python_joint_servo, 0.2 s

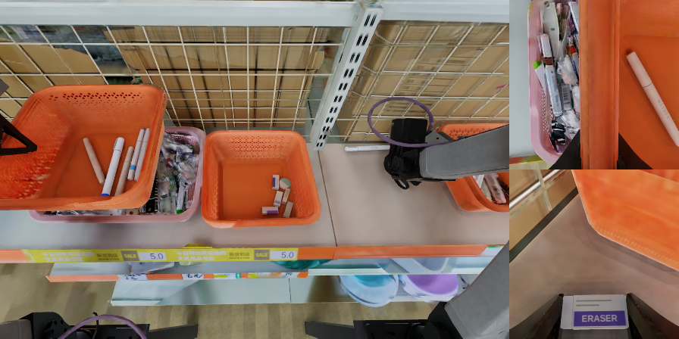R joints -5 117 51 14 43 38, 407 -461 20, 39 -72 -57, -86 -50 4, 41. L joints 27 88 85 -73 20 20, 307 402 221, 36 -21 -91, 3 -97 23, 13. Camera 53 4 553, 53 -2 -85, -1 -100 1
right.servo_j([-0.084, 2.040, 0.898, 0.238, 0.754, 0.661])
right.gripper.move(0.041)
left.servo_j([0.464, 1.539, 1.491, -1.277, 0.351, 0.357])
left.gripper.move(0.013)

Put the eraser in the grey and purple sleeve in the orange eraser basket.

right.servo_j([0.014, 1.884, 0.890, 0.037, 0.783, 0.755])
right.gripper.move(0.000)
left.gripper.move(0.000)
